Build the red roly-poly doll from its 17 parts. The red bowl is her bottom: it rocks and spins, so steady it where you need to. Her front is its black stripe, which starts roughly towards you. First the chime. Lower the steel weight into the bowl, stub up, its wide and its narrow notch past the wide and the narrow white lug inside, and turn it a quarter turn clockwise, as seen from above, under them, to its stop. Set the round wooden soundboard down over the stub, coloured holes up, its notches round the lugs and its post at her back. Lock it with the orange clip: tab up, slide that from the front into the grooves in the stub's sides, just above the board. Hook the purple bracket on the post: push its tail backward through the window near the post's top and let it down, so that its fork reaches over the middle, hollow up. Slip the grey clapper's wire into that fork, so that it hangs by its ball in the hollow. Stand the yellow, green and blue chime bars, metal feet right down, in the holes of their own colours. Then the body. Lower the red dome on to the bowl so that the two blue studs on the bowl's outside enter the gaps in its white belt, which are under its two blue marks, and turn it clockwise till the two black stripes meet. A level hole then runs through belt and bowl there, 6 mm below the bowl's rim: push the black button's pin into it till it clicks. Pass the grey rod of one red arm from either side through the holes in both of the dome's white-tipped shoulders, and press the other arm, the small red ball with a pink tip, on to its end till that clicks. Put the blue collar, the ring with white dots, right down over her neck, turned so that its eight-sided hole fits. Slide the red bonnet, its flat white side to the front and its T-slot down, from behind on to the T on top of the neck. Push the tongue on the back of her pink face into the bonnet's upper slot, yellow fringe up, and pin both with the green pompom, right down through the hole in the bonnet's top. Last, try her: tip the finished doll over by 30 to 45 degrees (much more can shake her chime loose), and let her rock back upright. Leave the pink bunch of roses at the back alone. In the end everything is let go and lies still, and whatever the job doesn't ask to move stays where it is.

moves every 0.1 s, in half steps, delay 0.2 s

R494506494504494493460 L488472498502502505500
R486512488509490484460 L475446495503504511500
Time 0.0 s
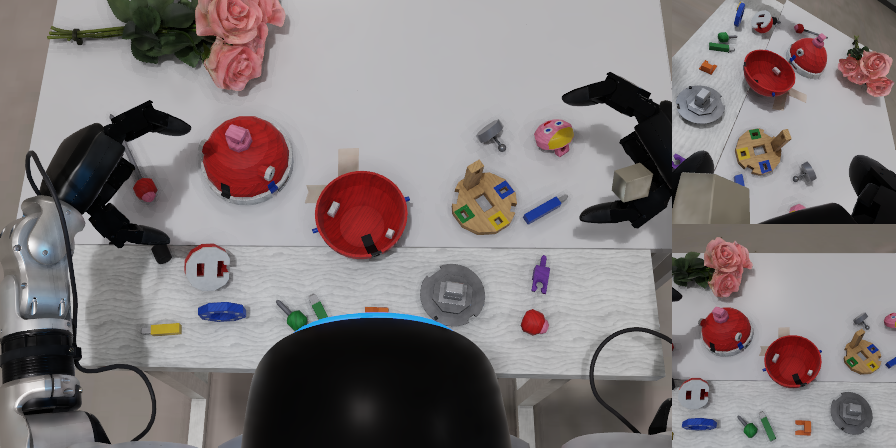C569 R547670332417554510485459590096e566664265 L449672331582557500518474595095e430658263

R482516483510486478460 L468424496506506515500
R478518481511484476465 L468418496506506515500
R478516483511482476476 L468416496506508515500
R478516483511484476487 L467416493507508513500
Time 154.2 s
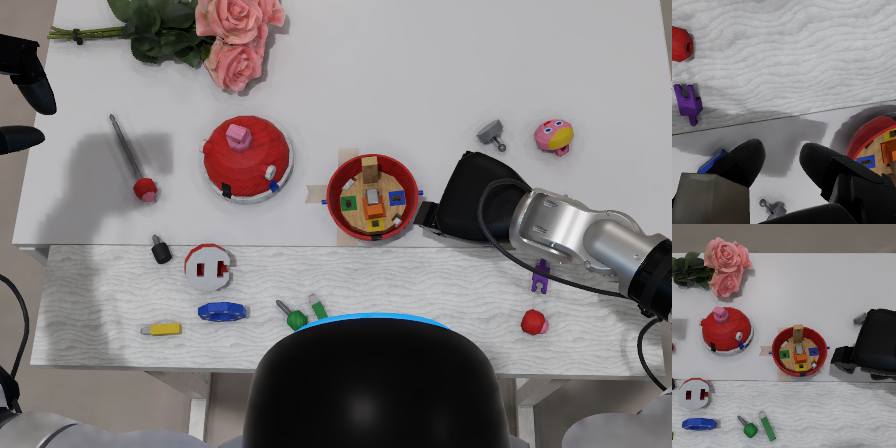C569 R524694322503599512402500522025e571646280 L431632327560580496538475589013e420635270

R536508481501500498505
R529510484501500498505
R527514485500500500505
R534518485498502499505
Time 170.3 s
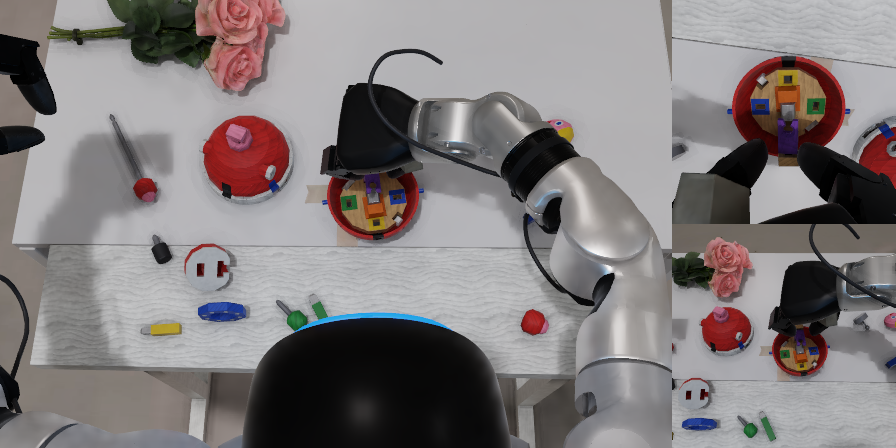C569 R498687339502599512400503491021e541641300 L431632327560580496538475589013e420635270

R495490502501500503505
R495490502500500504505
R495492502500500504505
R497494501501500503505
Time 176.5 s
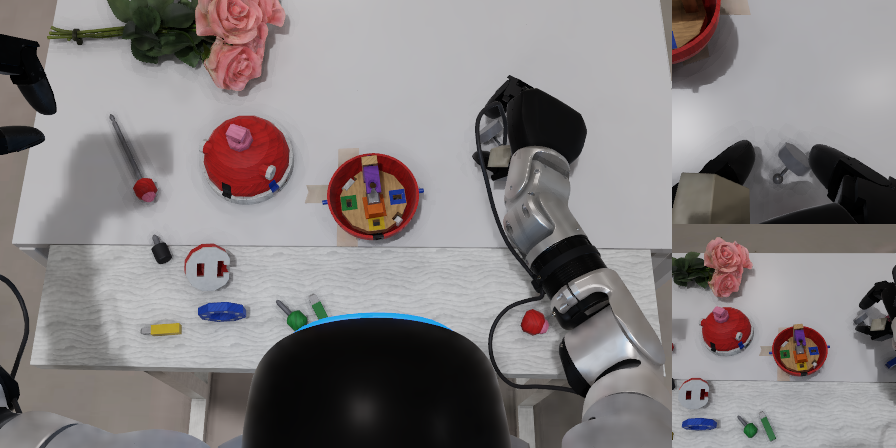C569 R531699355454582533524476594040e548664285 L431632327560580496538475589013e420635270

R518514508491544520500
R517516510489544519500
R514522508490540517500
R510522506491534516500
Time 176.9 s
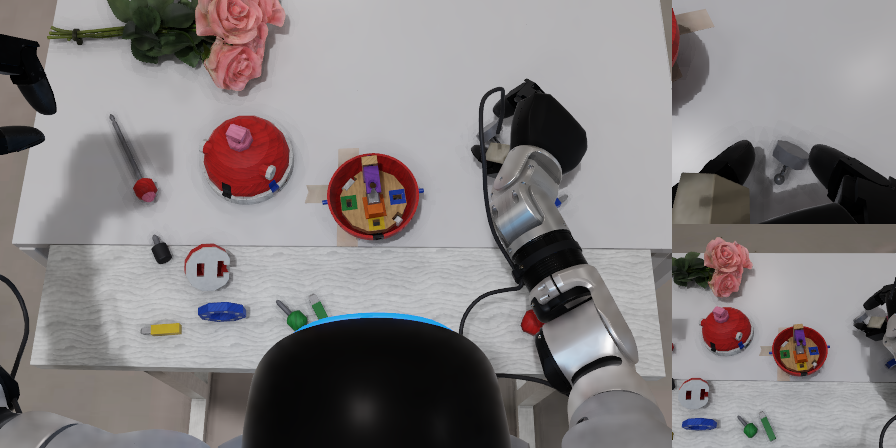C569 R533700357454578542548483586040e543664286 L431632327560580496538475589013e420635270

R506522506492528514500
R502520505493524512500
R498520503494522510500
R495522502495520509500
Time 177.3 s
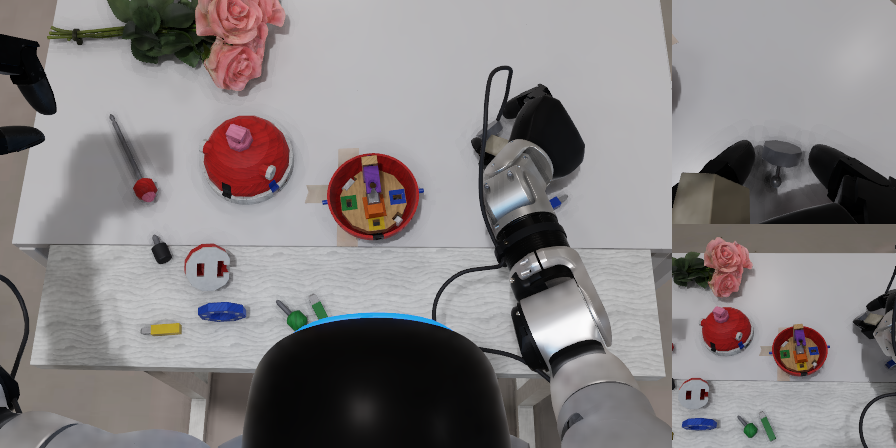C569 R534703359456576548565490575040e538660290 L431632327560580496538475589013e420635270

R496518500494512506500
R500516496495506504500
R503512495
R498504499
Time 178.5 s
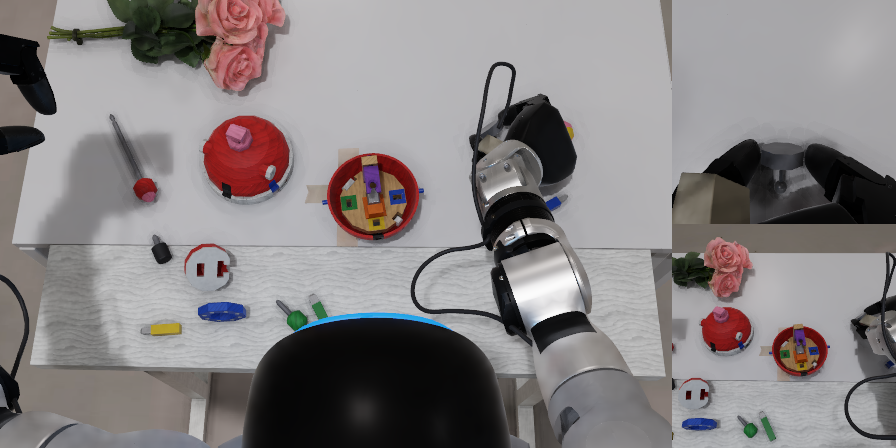C569 R534705359457575550573496568033e533654295 L431632327560580496538475589013e420635270

R500500500500500500473
R500500500500500500473
R499486506498500499490
R500482500500500500490
R500470496e474420534
R504474484
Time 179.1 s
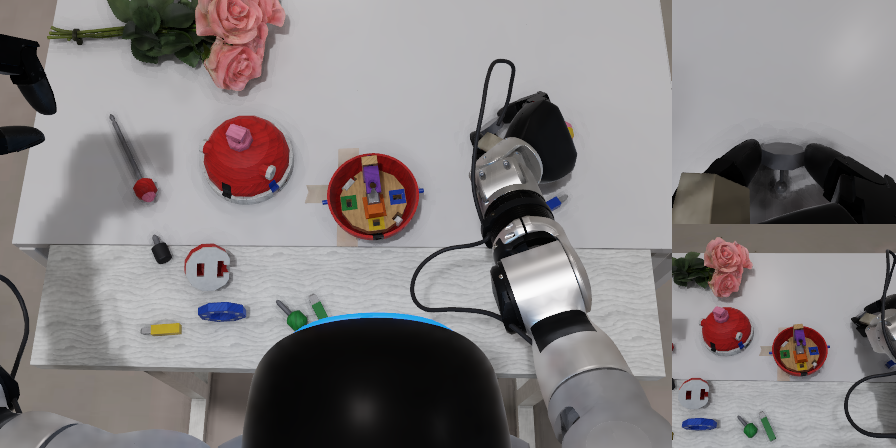C569 R533703360457575551573495568030e533651296 L431632327560580496538475589013e420635270

R510474483495504502490
R505484487
R504498489
R502508492
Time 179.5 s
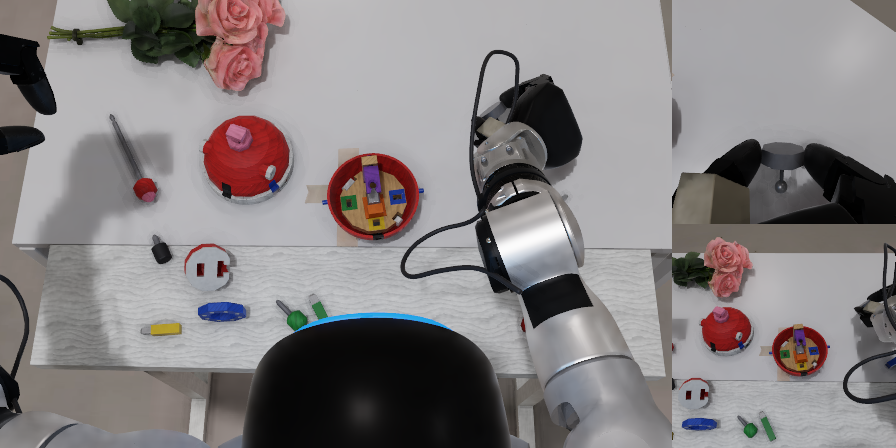C569 R533696360458575551572494569030e529639301 L431632327560580496538475589013e420635270

R502504497
hold
R504502497
hold
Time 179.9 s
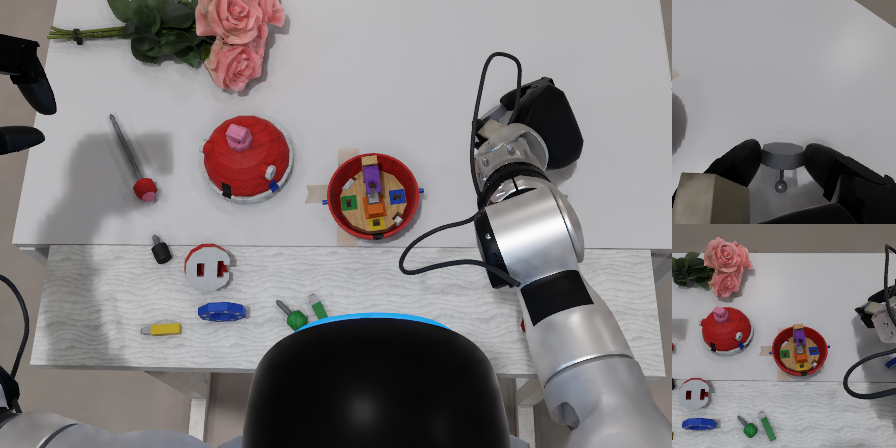C569 R533696359457575550573496568030e529637301 L431632327560580496538475589013e420635270

hold
R505498503501500498490e503502499
R510492510506498494490e504502500
R520482522510494487490e509504500
R529468534517488478490e512508500
R537454544522484469490e516508500
R541442550527480460490e519510499
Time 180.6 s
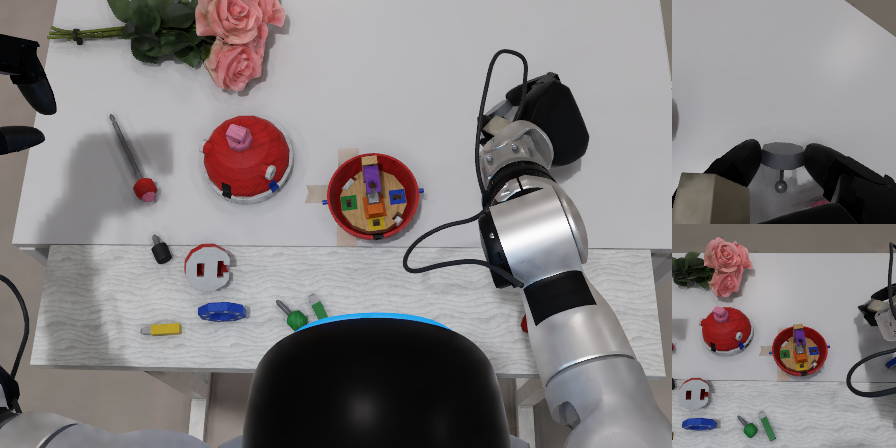C569 R536695361459575552572491569030e530638301 L431632327560580496538475589013e420635270

R540432555529476452490e522514498
R537422557533472445490e524516498
R531412556535468437490e528518495
R524404552536466431490e531518494
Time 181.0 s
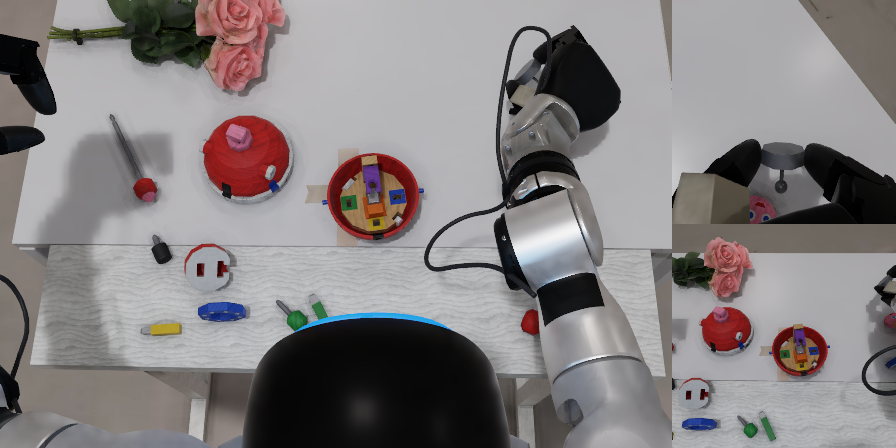C569 R543686369470575559560466573030e533640301 L431632327560580496538475589013e420635270

R509402546536462424490e532518492
R491404536536460419490e533520491
R472410526535456417490e534520489
R451424514532452415490e537522486
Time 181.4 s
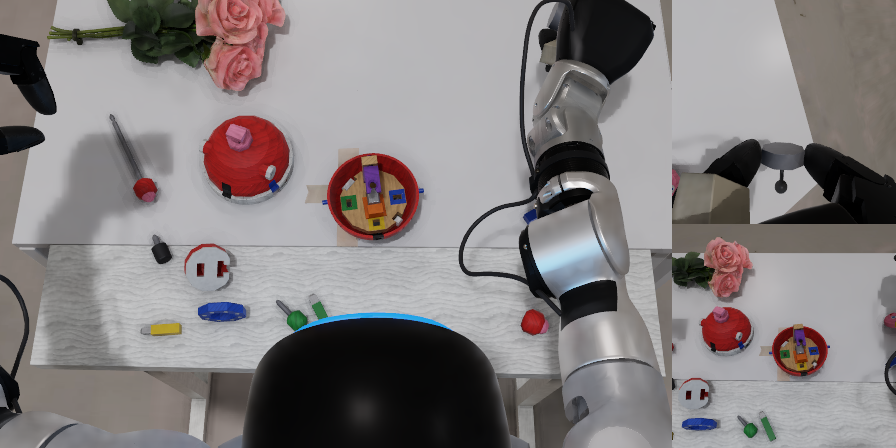C569 R549672377487571570525434571030e539643300 L431632327560580496538475589013e420635270

R436438501533450413490e544526483
R418450486532446415490e540522481
R405470472530444418490e539518480
R398490457528442422490e539518480
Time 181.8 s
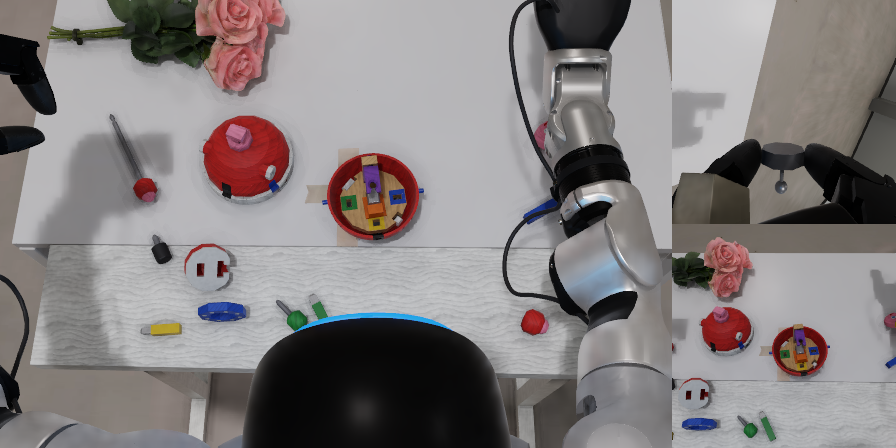C569 R542661379500560580468424557030e545647298 L431632327560580496538475589013e420635270

R393510442526442425490e535516478
R395526425523440430490e536514477
R399536414521440438490e534512476
R408544403519440446490e532510476
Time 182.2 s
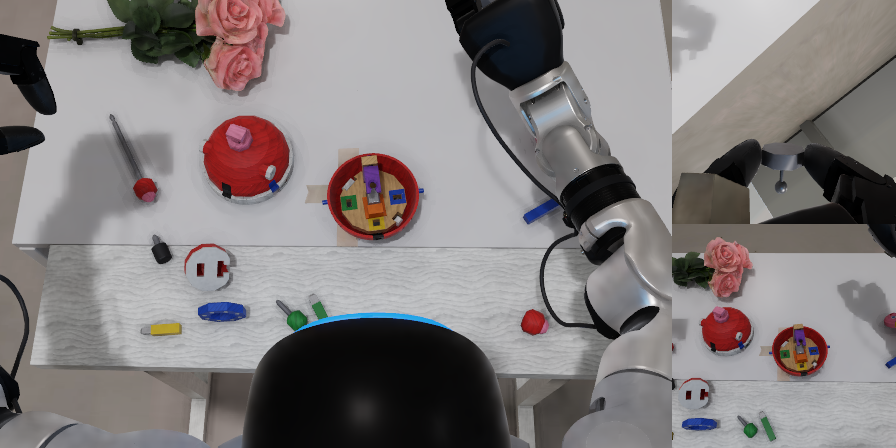C569 R525662371496550587420446527030e552650294 L431632327560580496538475589013e420635270

R416548396516442454490e529510477
R428546391514444462490e527508476
R439542392512448470490e524508477
R448536396510452478490e523506479
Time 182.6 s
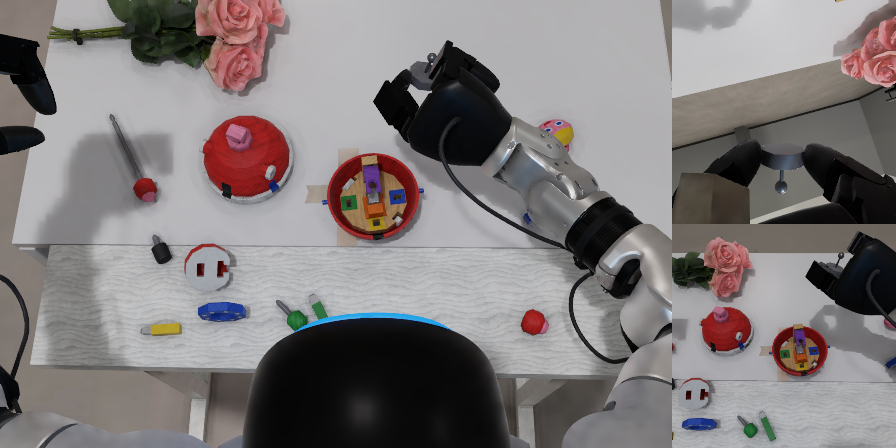C569 R510672354481547586403476491030e558652290 L431632327560580496538475589013e420635270

R458530403509458484490e520504481
R468522413507464488490e516502484
R475512429507472492490e515502485
R484504447505480496490e511502488
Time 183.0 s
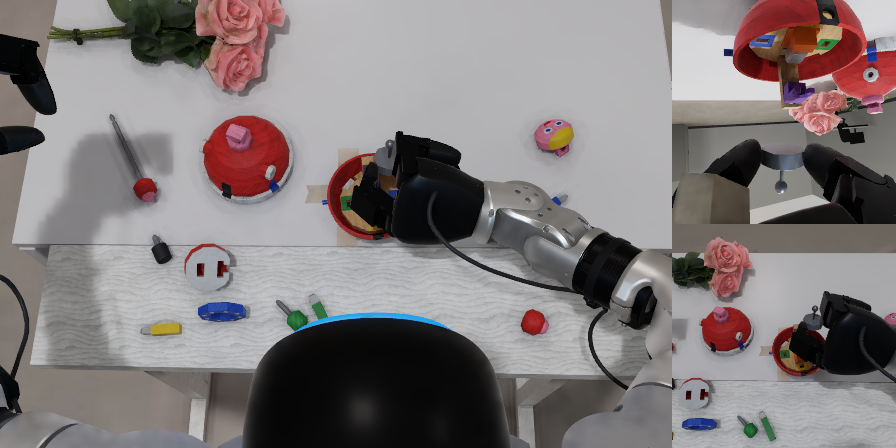C569 R502681335464549580408492463030e562652286 L431632327560580496538475589013e420635270

R490498469504488500490e507502492
R496492491503496504490e503502495
R499490502504500505490
R499488506503502506490
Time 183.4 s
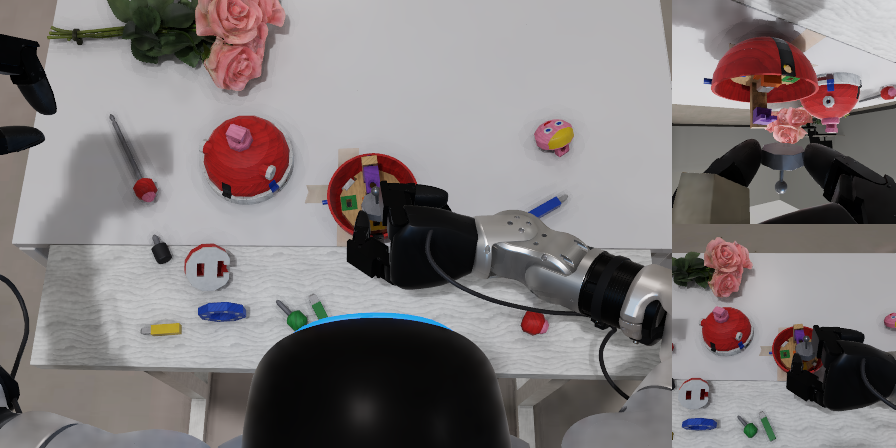C569 R499684325456550575413497451030e564653285 L431632327560580496538475589013e420635270

R498486508503504506490
R500486509503504506490
R500484509503504506490
R500486509504502505490
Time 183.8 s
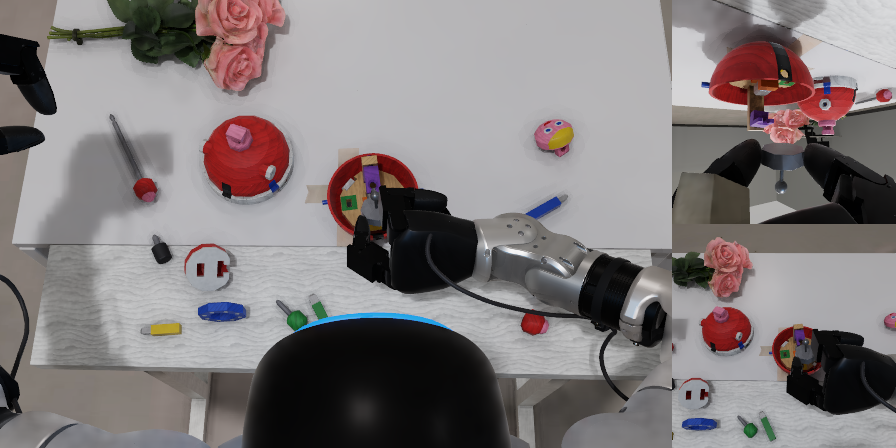C569 R499684325455550574413497450030e564653285 L431632327560580496538475589013e420635270

R499490506
R499496502
hold
hold
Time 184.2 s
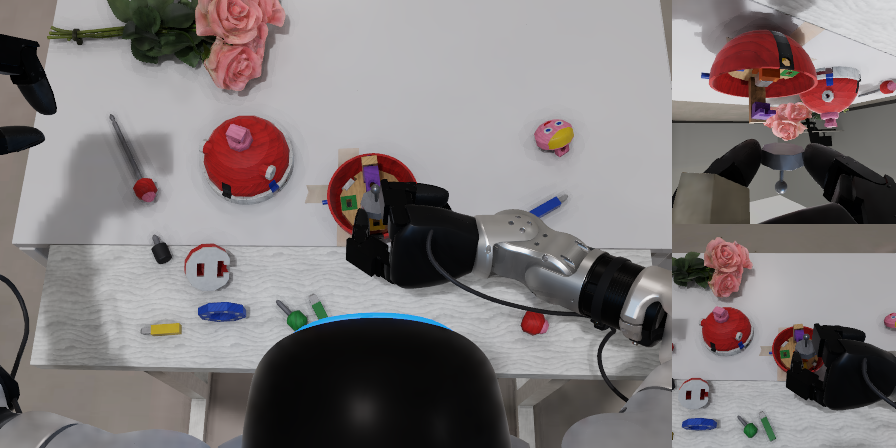C569 R499682326455548576413496451030e564653284 L431632327560580496538475589013e420635270

hold
R500516500
R500528500
R502536501
R503534502
R503530499
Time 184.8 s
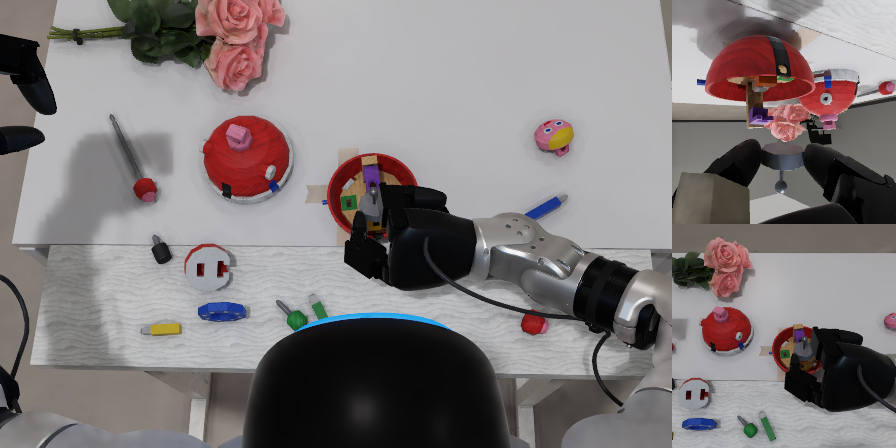C569 R499684326455547576413495451030e563655284 L431632327560580496538475589013e420635270

R503526499e492498510
R503524499e491494511
R504524497
R504524497
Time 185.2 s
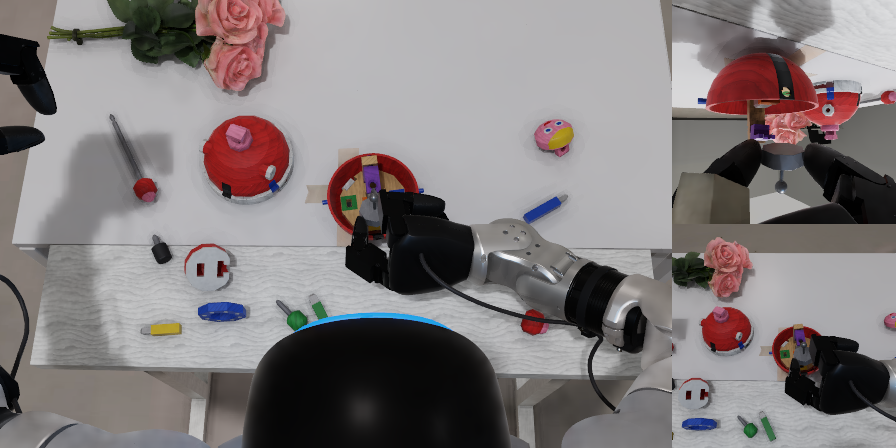C569 R499689326455546576413497451030e561656284 L431632327560580496538475589013e420635270

R504518500
R503514499
R504508500
R503506499
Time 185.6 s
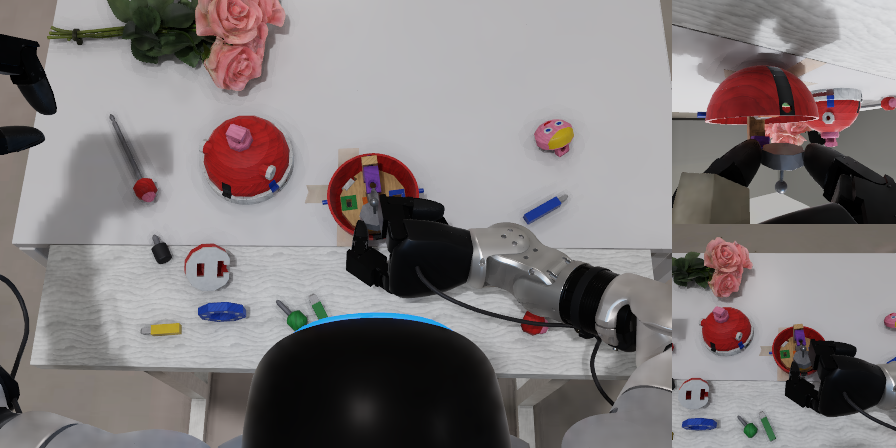C569 R499691326455546576413497451030e559657285 L431632327560580496538475589013e420635270

R503506499
R503506499
R501504498
hold
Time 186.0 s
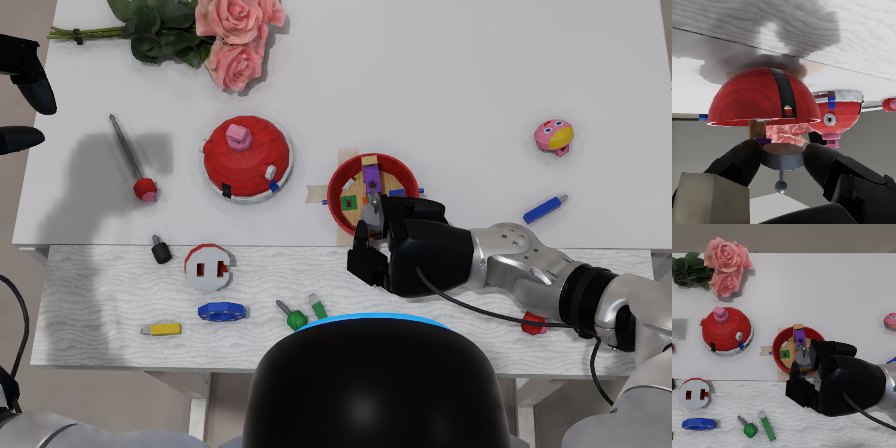C569 R499692326455547576413497451030e559657285 L431632327560580496538475589013e420635270

hold
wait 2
R500506504
R500510509
R500512512
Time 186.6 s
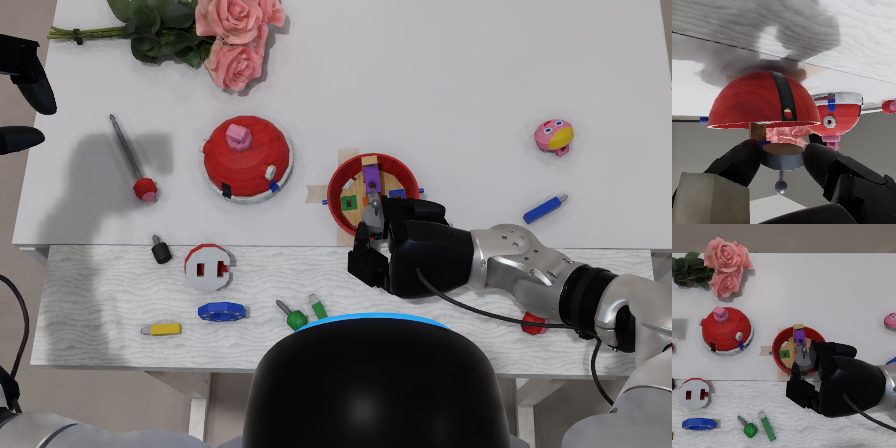C569 R499692326455547576413496451030e559657285 L431632327560580496538475589013e420635270

R501512514498502499490
R501512514
R499512513
R501506510
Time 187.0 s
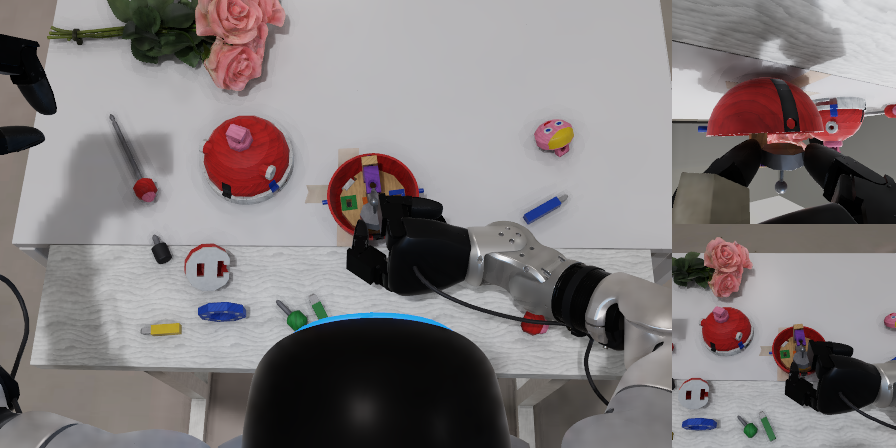C569 R499694327455548576413496451030e557658286 L431632327560580496538475589013e420635270

R503502506
hold
hold
hold
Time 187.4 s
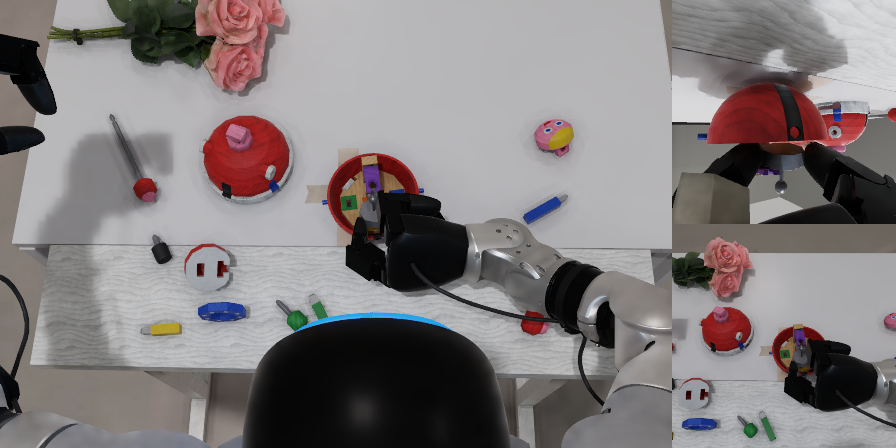C569 R498696329456548576413497451030e556659286 L431632327560580496538475589013e420635270

R503500504
R503500506
R501500507
R498500508
R497498510
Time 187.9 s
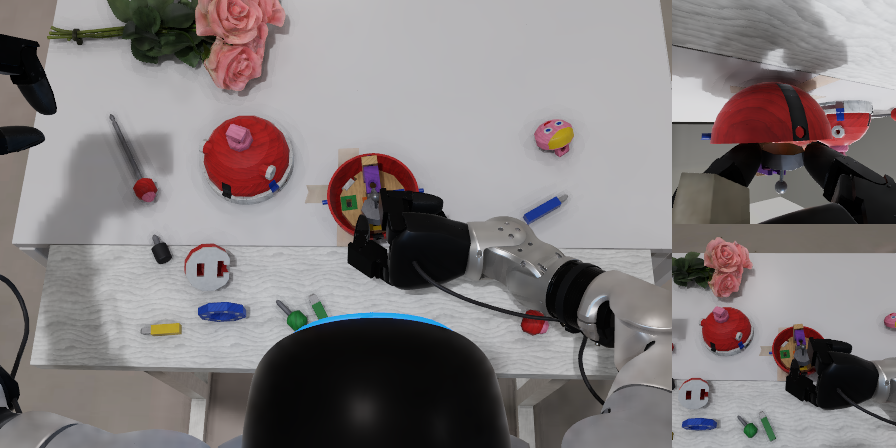C569 R499696329456548576413497451030e556659286 L431632327560580496538475589013e420635270

R499496511
R499496511
R499496511
R496496511
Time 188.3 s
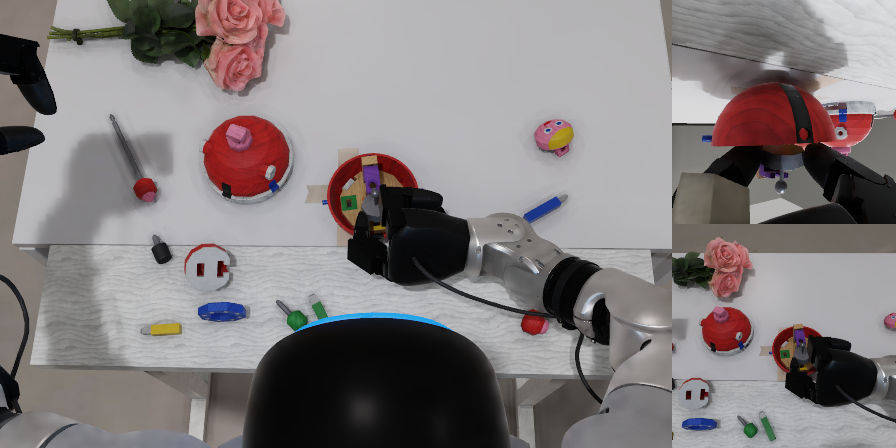C569 R499696330456548576413496452030e555659287 L431632327560580496538475589013e420635270

R498496512
R496496511
R498496512
R498496512
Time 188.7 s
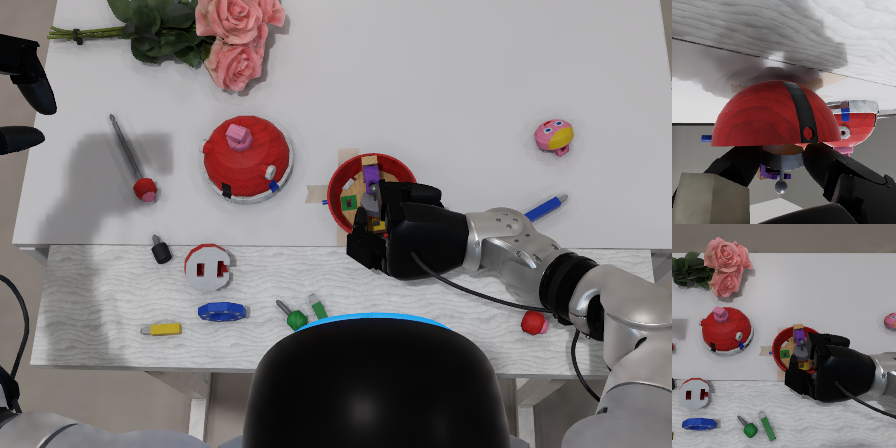C569 R499696332456548576413496452030e554659287 L431632327560580496538475589013e420635270

R498496512
R498496508
R499496506
R498496503
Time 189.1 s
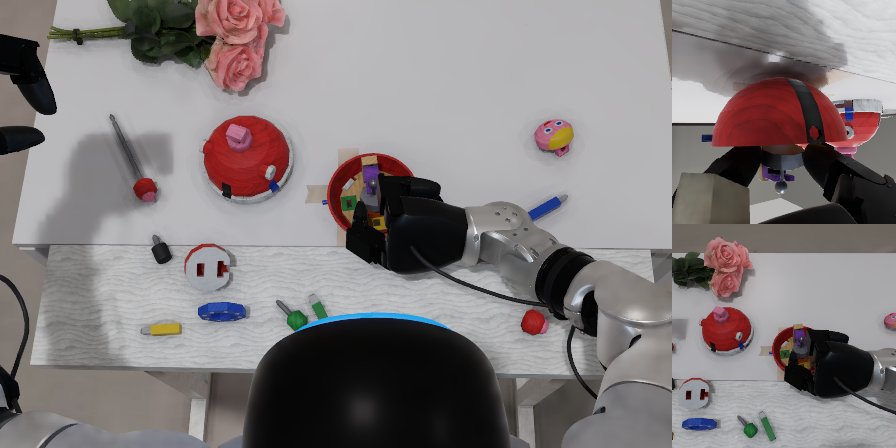C569 R499696333456548576413496452030e552659288 L431632327561580496538475589013e420635270

R498496503
R498496503
R498496503
hold
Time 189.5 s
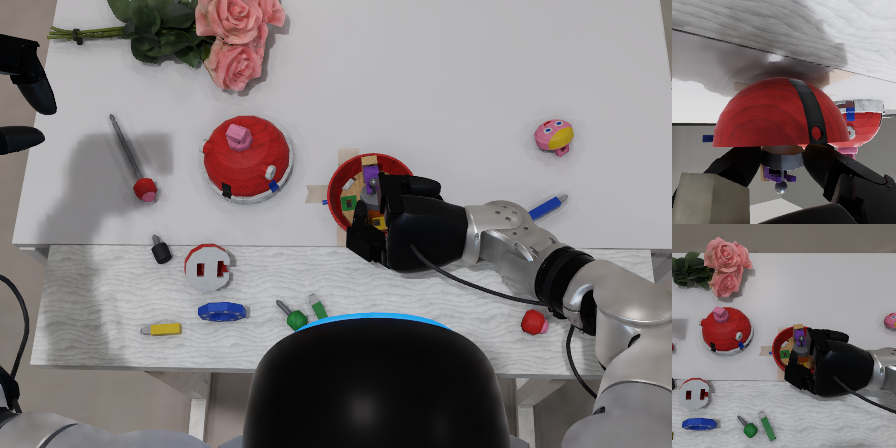C569 R499696334456548576413496452030e552659288 L431632327561580496538475589013e420635270

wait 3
R499502497
hold
R499504497
R500506496
R500506496
R502504497
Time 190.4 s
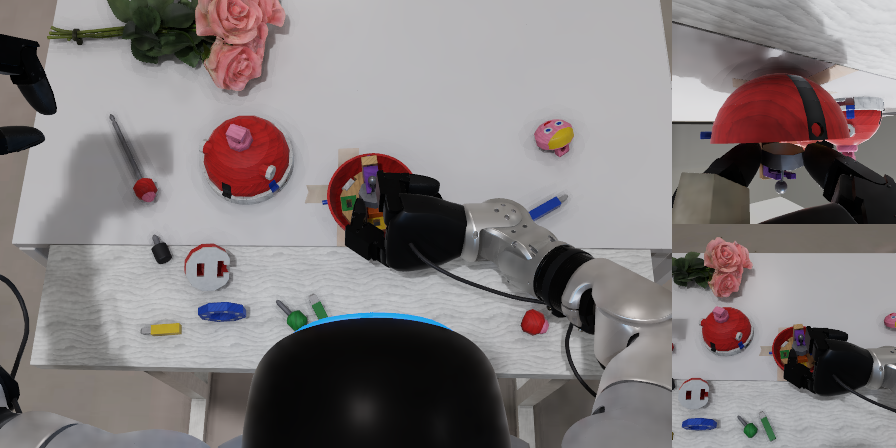C569 R498696334456548576413496451030e552659288 L431632327560580496538475589013e420635270

R502504497
R502504497
R502504497
R502504497
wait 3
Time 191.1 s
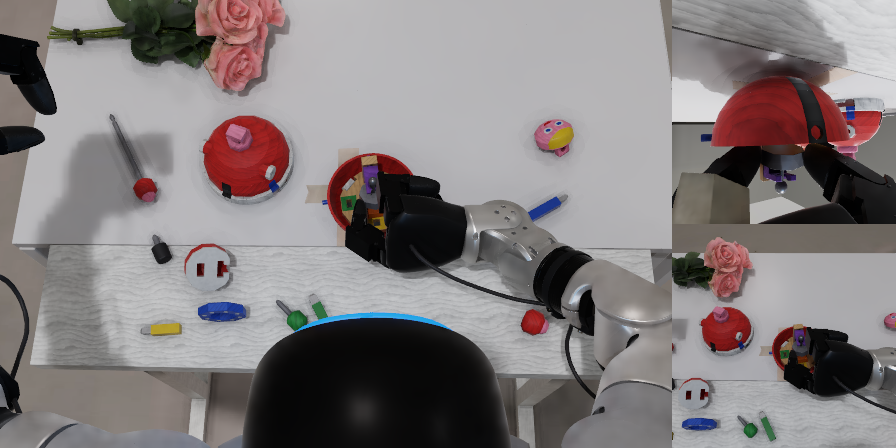C569 R499696334456548576413496452030e552659288 L431632327560580496538475589013e420635270

hold
R498500499500498500517
R498500499499498502517
R500500500500500500515
R501500503500502500509
R499500502500502500507
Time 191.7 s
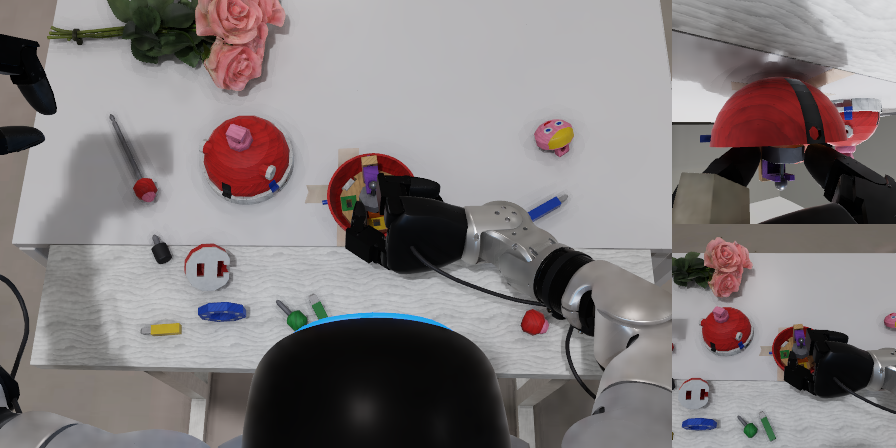C569 R498696334455548575413496451033e552659288 L431632327560580496538475589013e420635270

R500500500500500500506
R500500500500500500506
R498500499500500500505
R503496495500500500505
R506494490500500500505
R507490483500498500505
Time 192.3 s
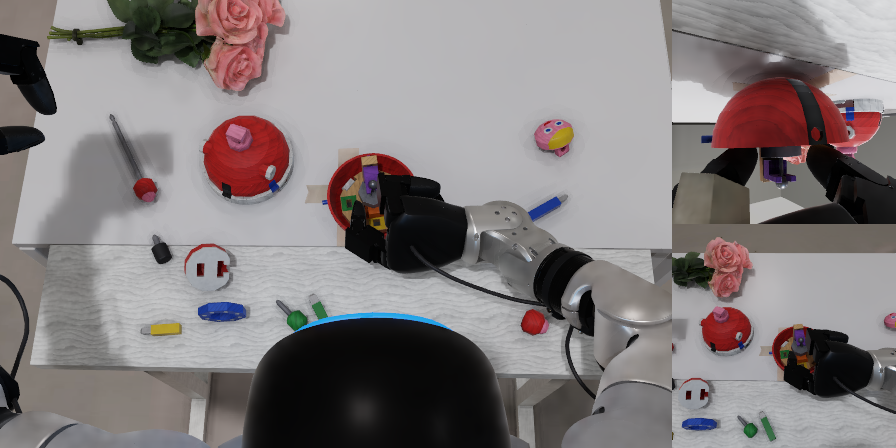C569 R499696334456548576413496452036e552659288 L431632327560580496538475589013e420635270

R508490482500498500505
R507490483500498500505
R504492484
R503492486
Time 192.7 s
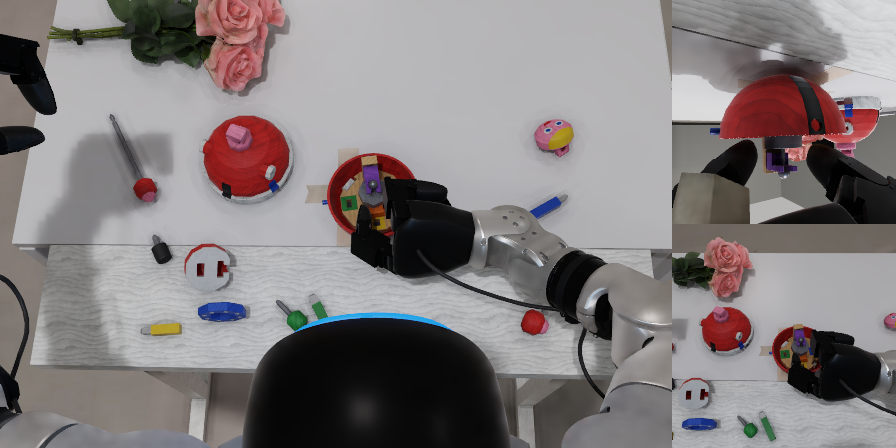C569 R500695332456548576413496452037e556658287 L431632327560580496538475589013e420635270

R506492485
R505492487
R503496490
R500498496
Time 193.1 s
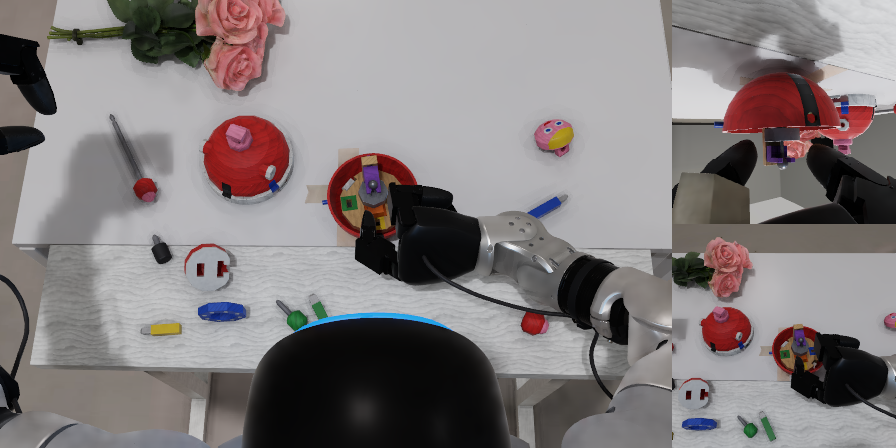C569 R501693329456548576413496451037e558657286 L431632327560580496538475589013e420635270

hold
hold
hold
R504498497493504505500 L501526489499496506514
R504496497482508511500 L502554476499490511514
